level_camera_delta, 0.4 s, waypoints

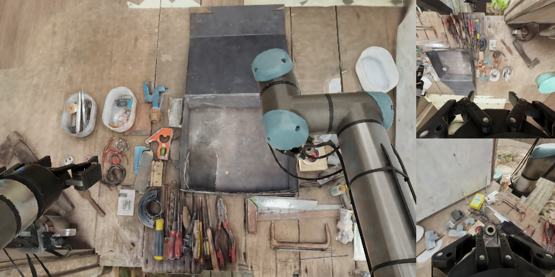R 180 858 183, 35 86 -37, -72 0 -69, 31. L -306 591 114, 1 86 50, -100 0 2, 87. Camera 1029, -8 97 25, 100 9 0

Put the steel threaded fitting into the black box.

R448477488499500499483
